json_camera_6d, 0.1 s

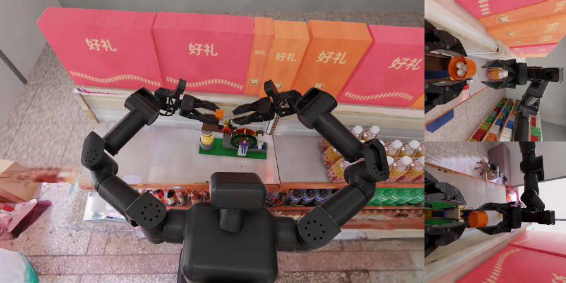R 99 -105 1039, -87 19 46, 10 -84 53, 36. L 19 -116 1068, 94 25 23, -10 85 -51, 49. Camera 1088, 1 -53 -85
{"right": {"position": [0.099, -0.105, 1.039], "rotation": [-0.484, -0.507, -0.714, 0.099, -0.842, 0.530], "gripper": 0.036}, "left": {"position": [0.019, -0.116, 1.068], "rotation": [0.327, -0.459, -0.826, -0.102, 0.852, -0.514], "gripper": 0.049}}

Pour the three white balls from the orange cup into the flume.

{"right": {"position": [0.099, -0.105, 1.039], "rotation": [-0.484, -0.506, -0.714, 0.099, -0.842, 0.530], "gripper": 0.037}, "left": {"position": [0.016, -0.115, 1.068], "rotation": [0.239, -0.488, -0.839, -0.093, 0.849, -0.521], "gripper": 0.037}}
